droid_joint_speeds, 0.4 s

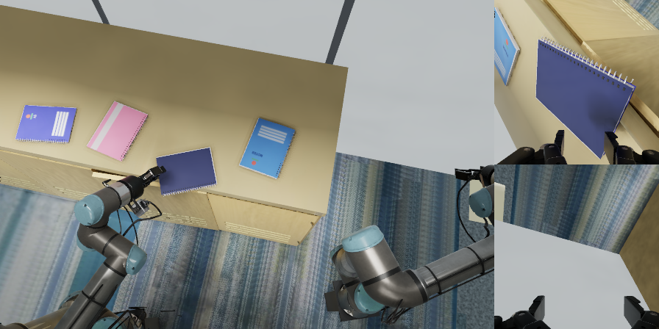R joints 15 -97 91 -92 -62 -70, 370 -861 405, 48 0 -88, 3 100 2, 88. L joints 49 -106 106 -137 -93 -66, 483 216 469, 53 -52 -67, -19 70 -69, 48. Camera 6 -21 1753, 34 -5 -94, -14 -99 0

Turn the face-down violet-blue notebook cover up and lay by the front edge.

[0.00, 0.00, 0.00, 0.00, 0.00, 0.00, 0.00, 0.03, -0.23, 0.30, -0.28, -0.11, -0.12, 0.45]
